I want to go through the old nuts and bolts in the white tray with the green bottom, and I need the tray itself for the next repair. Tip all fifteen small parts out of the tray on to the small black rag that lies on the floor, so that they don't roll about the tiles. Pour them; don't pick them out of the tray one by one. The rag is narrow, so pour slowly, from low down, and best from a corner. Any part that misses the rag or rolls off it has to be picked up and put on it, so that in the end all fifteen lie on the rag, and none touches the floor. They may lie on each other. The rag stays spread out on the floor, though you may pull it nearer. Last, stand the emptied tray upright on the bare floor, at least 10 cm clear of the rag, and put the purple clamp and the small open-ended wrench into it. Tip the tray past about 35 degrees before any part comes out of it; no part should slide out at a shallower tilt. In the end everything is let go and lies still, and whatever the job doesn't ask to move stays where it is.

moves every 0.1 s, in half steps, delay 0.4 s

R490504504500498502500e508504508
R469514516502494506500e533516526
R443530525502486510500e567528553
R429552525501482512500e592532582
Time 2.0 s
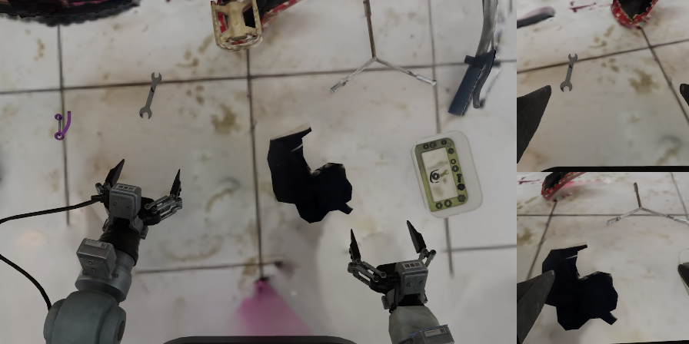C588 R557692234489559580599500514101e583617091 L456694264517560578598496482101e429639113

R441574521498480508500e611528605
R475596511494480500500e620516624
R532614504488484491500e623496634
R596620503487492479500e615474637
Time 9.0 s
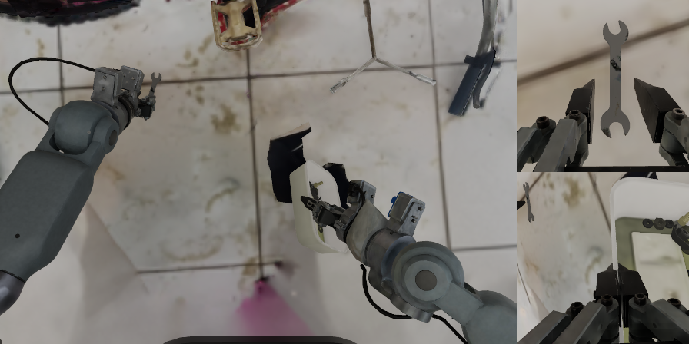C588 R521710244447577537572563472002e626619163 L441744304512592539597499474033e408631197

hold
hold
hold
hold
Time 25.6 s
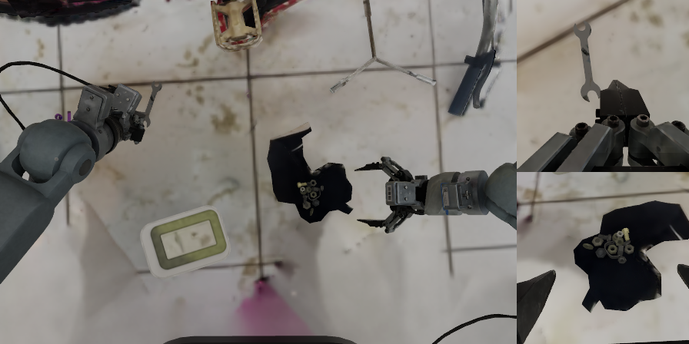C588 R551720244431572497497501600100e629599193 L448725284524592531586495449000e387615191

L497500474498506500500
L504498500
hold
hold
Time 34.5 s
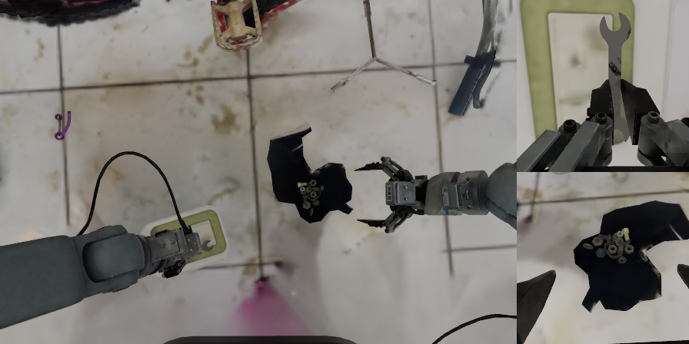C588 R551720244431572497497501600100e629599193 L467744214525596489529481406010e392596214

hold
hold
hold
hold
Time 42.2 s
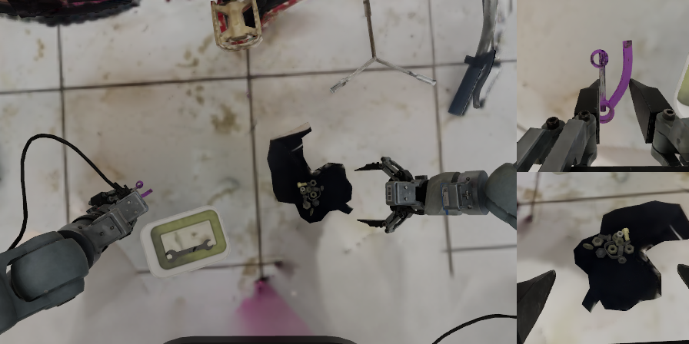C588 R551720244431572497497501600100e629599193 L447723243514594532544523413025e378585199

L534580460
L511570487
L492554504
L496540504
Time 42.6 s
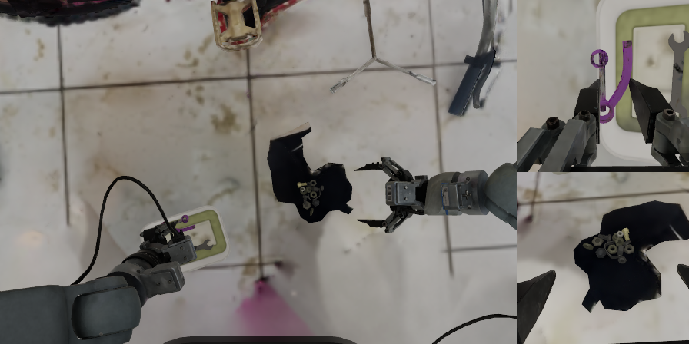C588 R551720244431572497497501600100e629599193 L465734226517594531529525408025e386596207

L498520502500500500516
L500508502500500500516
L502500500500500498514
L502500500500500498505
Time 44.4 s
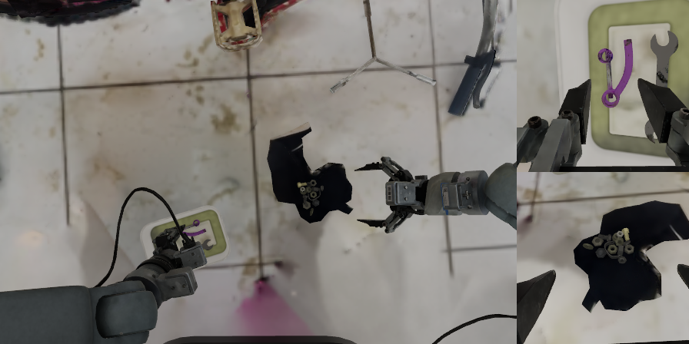C588 R551720244431572497497501600100e629599193 L465735225516594530528525407043e386597205

L428430500500500500527
L460462500500500498517
L490488502502498498506
L504498502
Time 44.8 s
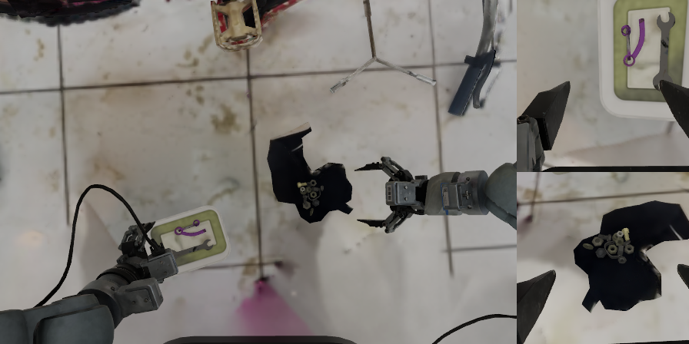C588 R551720244431572497497501600100e629599193 L452714225517594530528525407084e374581195

hold
hold
hold
hold
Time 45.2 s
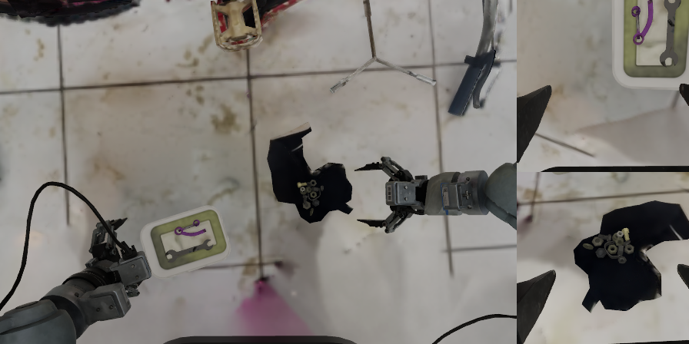C588 R551720244431572497497501600100e629599193 L447709225517594531529525408101e369573186

hold
hold
hold
hold
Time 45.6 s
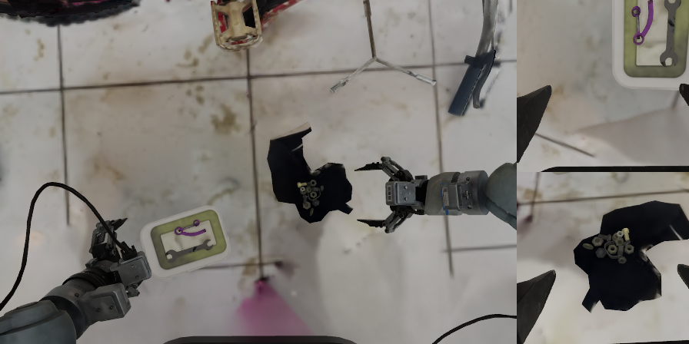C588 R551720244431572497497501600100e629599193 L447709225517594531529525408101e369573186

hold
hold
hold
hold
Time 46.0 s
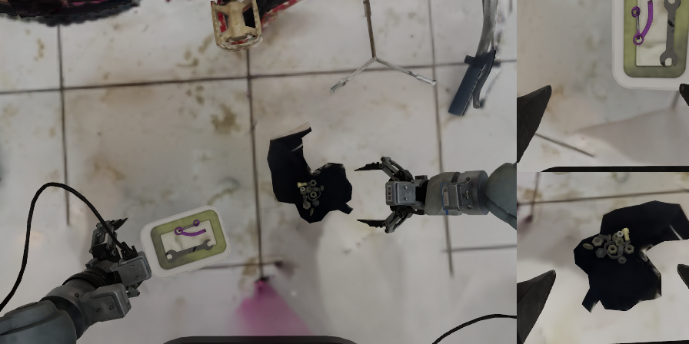C588 R551720244431572497497501600100e629599193 L447709225517594531529525408101e369573186

hold
hold
hold
hold
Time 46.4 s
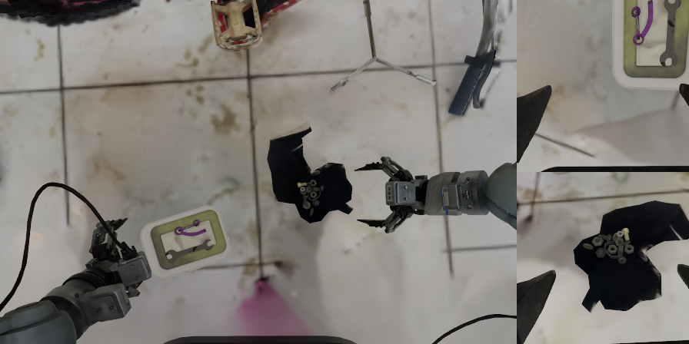C588 R551720244431572497497501600100e629599193 L447709225517594531529525408101e369573186

done
